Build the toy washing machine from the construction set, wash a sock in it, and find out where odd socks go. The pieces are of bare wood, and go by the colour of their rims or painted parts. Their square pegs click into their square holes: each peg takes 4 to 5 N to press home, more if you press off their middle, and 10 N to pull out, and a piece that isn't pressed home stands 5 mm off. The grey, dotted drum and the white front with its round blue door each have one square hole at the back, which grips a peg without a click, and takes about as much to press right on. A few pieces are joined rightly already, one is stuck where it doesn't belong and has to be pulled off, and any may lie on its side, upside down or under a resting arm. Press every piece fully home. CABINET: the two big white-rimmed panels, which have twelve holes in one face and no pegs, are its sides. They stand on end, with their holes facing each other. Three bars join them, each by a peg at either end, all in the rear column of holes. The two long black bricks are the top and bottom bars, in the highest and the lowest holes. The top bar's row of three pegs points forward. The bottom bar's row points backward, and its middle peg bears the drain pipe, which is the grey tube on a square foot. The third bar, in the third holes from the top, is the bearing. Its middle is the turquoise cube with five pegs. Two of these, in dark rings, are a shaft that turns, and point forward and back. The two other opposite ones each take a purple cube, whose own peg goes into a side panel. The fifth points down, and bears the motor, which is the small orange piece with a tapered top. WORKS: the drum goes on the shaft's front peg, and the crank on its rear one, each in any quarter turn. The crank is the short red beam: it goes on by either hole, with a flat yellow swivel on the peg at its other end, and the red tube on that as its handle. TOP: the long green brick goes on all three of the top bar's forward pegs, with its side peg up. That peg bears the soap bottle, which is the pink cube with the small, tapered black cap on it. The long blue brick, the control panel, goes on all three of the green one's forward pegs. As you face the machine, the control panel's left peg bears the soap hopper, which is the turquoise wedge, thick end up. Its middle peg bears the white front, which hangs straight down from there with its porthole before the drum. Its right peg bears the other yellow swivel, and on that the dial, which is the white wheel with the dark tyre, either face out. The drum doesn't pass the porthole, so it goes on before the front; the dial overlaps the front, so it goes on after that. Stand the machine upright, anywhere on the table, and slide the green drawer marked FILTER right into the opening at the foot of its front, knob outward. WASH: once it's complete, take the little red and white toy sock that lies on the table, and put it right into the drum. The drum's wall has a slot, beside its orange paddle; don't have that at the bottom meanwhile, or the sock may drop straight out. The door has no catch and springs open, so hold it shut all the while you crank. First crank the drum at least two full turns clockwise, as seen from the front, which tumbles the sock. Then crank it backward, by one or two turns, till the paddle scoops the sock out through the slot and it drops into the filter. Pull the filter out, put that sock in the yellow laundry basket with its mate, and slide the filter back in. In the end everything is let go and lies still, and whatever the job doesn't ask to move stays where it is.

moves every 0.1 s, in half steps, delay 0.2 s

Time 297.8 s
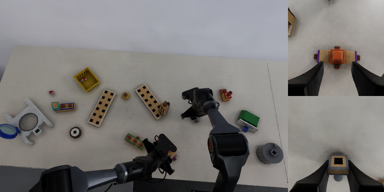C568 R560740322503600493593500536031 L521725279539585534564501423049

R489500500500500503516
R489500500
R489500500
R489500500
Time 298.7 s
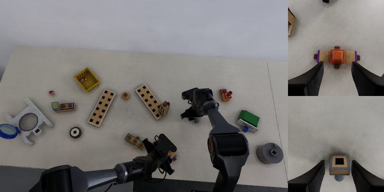C568 R559740321502600493594500535049 L521725279539585534564501423049

hold
hold
hold
R506464503501502499518
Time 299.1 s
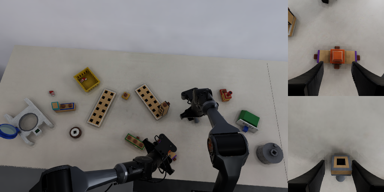C568 R559740321502600493594501535049 L521725279539585534564501423049

R508428506501504499518
R540408506514524497510
R566400502526544495500
R596414487531566492500
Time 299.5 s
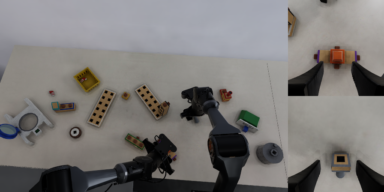C568 R559736322502600493594500534066 L521725279539585534564501423049

R615432469531576489500
R620450451528580489500
R618462441527582491500
R610474427528582492500
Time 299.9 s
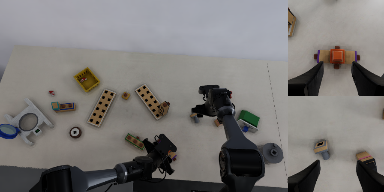C568 R572723319505600506600495500067 L521725279539585534564501423049

R604482418527582493500
R593492407527582493500
R585500398526582495500
R565518384520580497500
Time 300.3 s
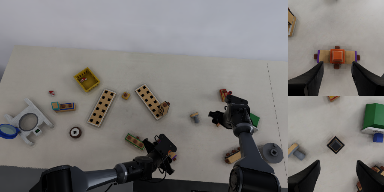C568 R588720306514598515589494454067 L521725279539585534564501423049

R553534373514578500500
R533544382507566502500
R517546394503554503500
R509526438503532500500
